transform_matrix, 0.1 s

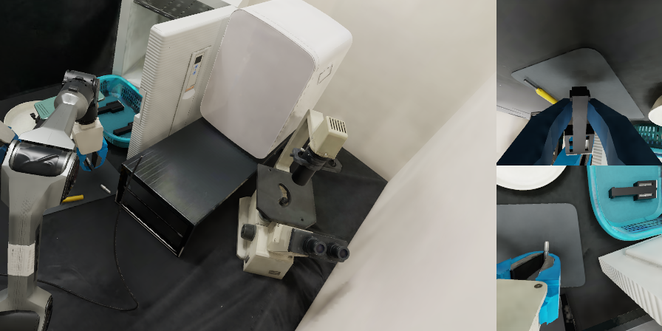R 360 -5 52, 17 9 -98, 95 -28 14, 6. L 234 90 50, 38 -56 -73, 68 71 -19, 15. Camera -108 -560 879, 71 23 -67, 57 -75 35
right matrix: 0.261 0.950 0.170 0.360 0.957 -0.278 0.087 -0.005 0.130 0.140 -0.982 0.052; gripper: 0.006
left matrix: -0.627 0.679 0.381 0.234 0.424 0.708 -0.564 0.090 -0.653 -0.192 -0.733 0.050; gripper: 0.015

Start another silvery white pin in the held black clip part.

right matrix: -0.233 0.896 0.378 0.353 0.973 0.212 0.095 -0.003 0.005 0.390 -0.921 0.088; gripper: 0.002
left gripper: 0.010
